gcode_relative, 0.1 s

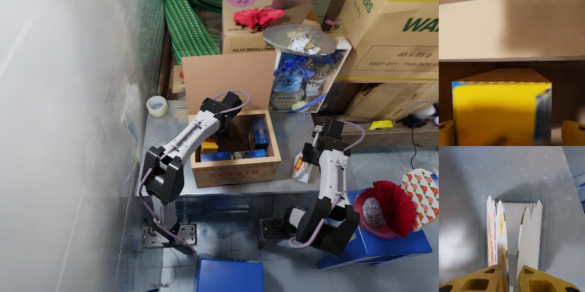R 236 -336 127, 35 -14 -93, -37 -93 0, 7. L 351 49 167, 38 19 -91, 2 -98 -20, 67. Camera -141 39 927, 49 -2 -87, -6 -100 -1

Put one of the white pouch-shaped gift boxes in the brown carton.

T1 G91 G1 X0.0 Y0.0 Z0.0 A0.0 B0.0 C0.0 S3.5
T2 G91 G1 X1.4 Y-1.0 Z6.8 A-0.4 B-0.5 C0.0 S66.4
